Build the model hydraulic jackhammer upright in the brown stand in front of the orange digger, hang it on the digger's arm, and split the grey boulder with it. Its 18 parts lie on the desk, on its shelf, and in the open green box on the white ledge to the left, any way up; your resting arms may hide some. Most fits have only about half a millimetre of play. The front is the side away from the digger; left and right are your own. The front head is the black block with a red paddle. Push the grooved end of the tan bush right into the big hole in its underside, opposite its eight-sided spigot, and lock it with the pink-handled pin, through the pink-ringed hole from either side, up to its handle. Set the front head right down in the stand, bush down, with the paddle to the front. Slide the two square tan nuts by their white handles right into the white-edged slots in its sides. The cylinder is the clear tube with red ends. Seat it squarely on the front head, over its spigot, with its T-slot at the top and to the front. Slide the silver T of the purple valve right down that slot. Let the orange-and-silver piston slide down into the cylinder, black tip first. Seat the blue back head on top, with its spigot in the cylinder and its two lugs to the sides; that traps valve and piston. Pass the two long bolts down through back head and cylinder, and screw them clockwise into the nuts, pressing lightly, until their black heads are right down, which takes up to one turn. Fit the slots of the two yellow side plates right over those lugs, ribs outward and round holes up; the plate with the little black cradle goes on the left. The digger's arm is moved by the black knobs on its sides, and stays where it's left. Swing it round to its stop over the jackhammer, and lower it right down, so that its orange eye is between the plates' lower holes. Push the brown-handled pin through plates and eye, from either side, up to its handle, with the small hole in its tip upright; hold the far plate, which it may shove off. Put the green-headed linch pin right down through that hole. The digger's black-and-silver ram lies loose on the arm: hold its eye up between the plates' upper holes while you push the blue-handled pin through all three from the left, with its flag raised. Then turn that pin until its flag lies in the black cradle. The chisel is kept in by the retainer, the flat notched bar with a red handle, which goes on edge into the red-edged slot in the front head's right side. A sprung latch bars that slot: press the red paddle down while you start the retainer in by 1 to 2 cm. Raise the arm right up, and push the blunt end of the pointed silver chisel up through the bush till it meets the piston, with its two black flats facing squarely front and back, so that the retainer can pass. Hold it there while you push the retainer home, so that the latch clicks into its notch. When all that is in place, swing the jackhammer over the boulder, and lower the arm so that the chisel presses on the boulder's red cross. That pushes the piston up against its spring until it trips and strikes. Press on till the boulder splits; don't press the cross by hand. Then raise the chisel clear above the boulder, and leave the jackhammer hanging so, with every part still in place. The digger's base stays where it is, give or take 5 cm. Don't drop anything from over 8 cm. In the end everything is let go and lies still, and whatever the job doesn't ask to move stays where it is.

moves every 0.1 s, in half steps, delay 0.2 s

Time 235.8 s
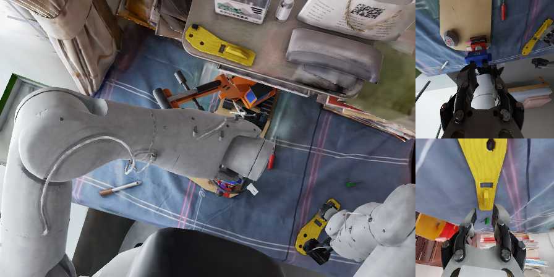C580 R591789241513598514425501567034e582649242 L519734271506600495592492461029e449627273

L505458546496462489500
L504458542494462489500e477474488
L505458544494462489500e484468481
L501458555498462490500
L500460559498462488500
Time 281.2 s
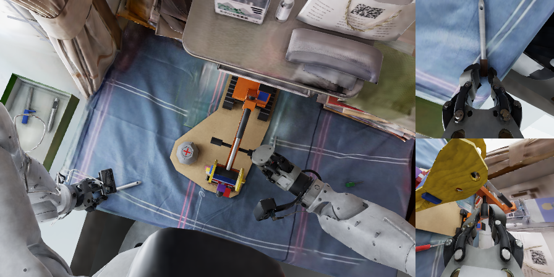C580 R527737280419511557512407535019e611665212 L422797256539592511528499404015e399665279

R515526505493506495490
R517526505493506495490
R517526505493506495490
R515526505493506495490
R515526505493506495490
R511514502497504496490
R504504501500502500490
R504504501500500498514
R504506501498500498505e504506491
R504506501e504506491
hold
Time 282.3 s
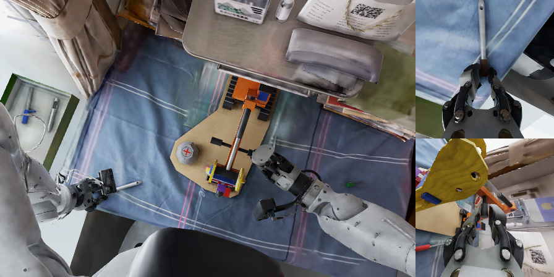C580 R527737280419512558512407535023e612665212 L422797256539592511528499404015e399665279

hold
hold
hold
R500502500500500500517
R500502500500500500517
R500500500500500500511
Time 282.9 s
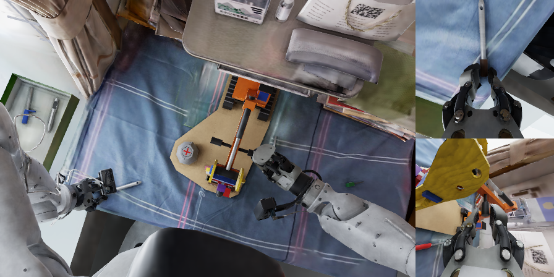C580 R528738280419512558511407536026e612666211 L422797256539592511528499404015e399665279

hold
hold
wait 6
R521496483 L504470501
R543494469 L507440503500502500490
R536498476 L505450505
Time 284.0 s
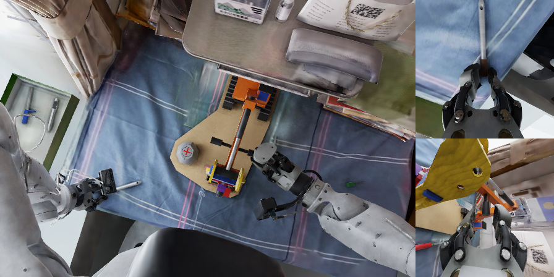C580 R528737280419512558511407536039e612666210 L422796256539592511528499404015e400664279

R525500483493500504500 L522458516502508500490
R522502479486498509500e512506461 L539456521500514500490
R530506478482500510500e512508459 L551448529502518498490
R520502490489502506500 L533464520502512500490
R515504493489500506500 L531466520500512500490
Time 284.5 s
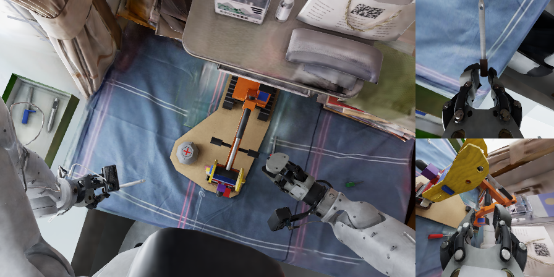C580 R536737273418513556514411543039e616665201 L427784259540592508522499402015e405651280

R512508489484498509500 L539458523500516500490
R516510487480498510500 L551450532502518500490
R511508492487498507500 L537466521502512500490
R511506494487498507500 L537464521502512500490
R512510489482498510500 L541456522500514500490
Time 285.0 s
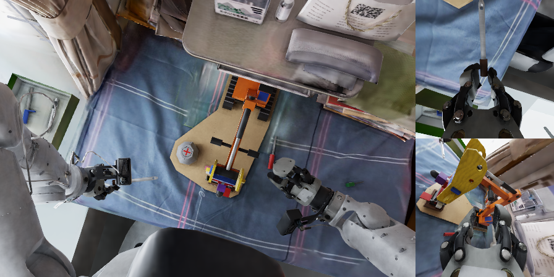C580 R539738270416514552520418554039e617666197 L437774264540591503510499400015e414639280

R514510489480498510500 L553448532502518500490
R511508492485500507500 L535466523502512500490
R507508493487500507500 L537466521504512499490
R504508491482498510500 L541458522502514500490
R506510489478498511500 L553448530502518498490
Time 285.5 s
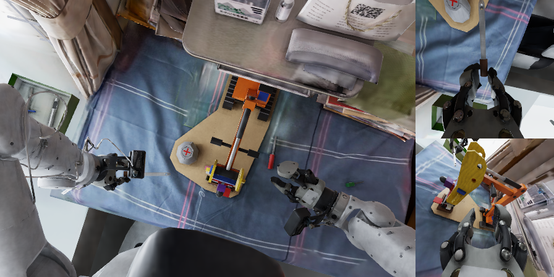C580 R541740268414515549524428565039e617666197 L446765269540592498498499400015e422628276

R504508491487498507500 L535464523502512500490
R498508492487498507500 L536466525502512500490
R494510493482498510500 L542458524500516500490
R492510491480496510500 L552448534504518499490
R495508495487498507500 L536464525504512499490
